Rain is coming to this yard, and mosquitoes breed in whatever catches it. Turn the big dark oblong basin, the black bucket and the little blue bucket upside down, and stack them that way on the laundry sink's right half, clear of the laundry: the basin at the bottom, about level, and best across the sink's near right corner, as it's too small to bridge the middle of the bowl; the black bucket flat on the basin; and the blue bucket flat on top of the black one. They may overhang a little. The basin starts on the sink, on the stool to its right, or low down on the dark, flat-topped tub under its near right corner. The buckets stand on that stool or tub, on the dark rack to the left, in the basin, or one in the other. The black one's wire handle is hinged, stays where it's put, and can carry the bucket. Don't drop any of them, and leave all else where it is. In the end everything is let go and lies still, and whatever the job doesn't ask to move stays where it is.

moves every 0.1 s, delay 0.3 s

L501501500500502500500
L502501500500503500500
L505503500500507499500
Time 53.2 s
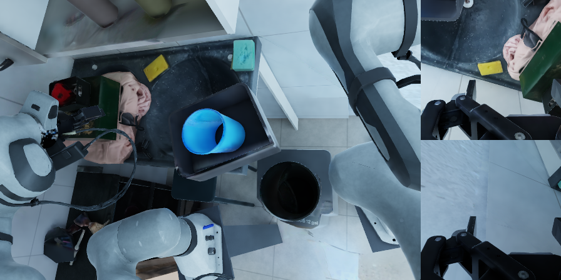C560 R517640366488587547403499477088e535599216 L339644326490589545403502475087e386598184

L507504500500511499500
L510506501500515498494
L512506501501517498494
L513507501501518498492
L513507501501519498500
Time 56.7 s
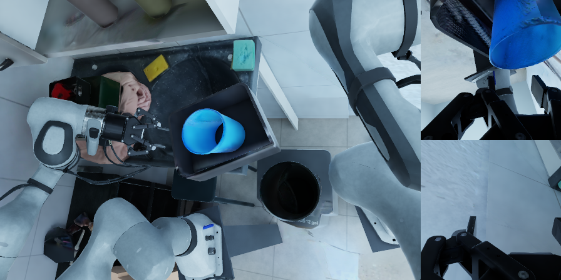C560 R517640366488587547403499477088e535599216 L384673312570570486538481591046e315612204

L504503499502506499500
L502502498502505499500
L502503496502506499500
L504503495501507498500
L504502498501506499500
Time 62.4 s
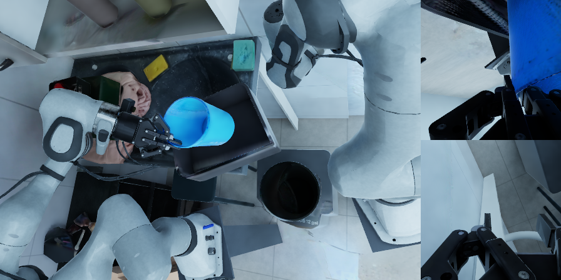C560 R463742383488599504446497416057e516589326 L397666305569568474556473578010e305623211

R486482501501494509495 L501488499
R489482500501494508500 L501494500
R482475500503492510500 L501498500
R484472502503493511500 L501498500
R489474500503493509500
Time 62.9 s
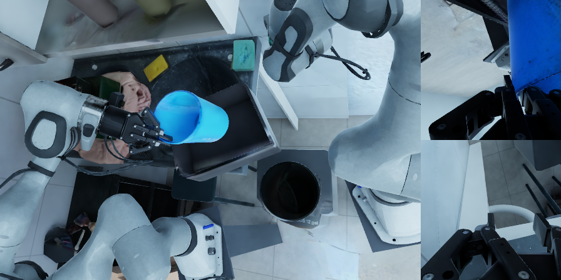C560 R454734384471596504460492409050e528589327 L396658305568568474556473578010e305623212

R482472498503492510500
R482468498503492510500
R484470495502492509500
R482470493502491509500
R480470492503491509500
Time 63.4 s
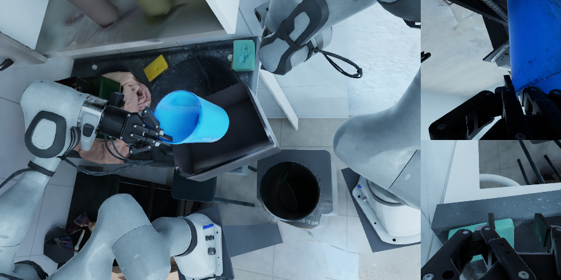C560 R446718385453588506474493404050e541590325 L397657305569568474556473578010e305623212

R480474489503491509500
R478477485502491509500
R477479484502491508500
R477483483502490507500
R477487479501490507500
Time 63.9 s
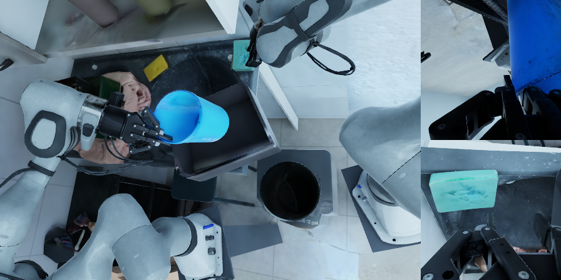C560 R435704380439579501491495400050e553594325 L397657305569568474556473578010e305623212

R475489477500490507500
R476492476499491506500
R477496476499492505500
R480497478499492505500
R487499486500495503500
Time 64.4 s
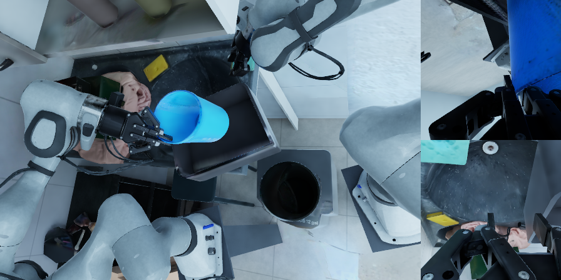C560 R422697369430571491510497401050e558601329 L397657305569568474556473578010e305623212

R491500489499496503500
R491500490500497502500
R490500488499496502500
R493501492500497502500
R495501494
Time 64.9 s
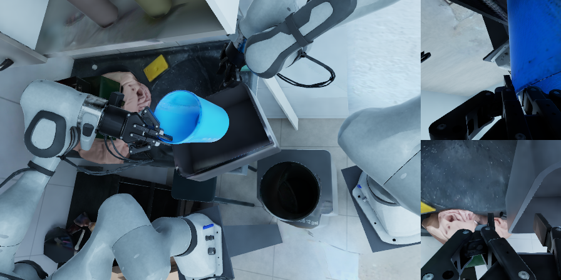C560 R414696361428567483520497402050e558606334 L397657305569568474556473578010e305623212

R496501495499499501500
R495500494499498501500
R494500494
R495500495499498502500
R497501496
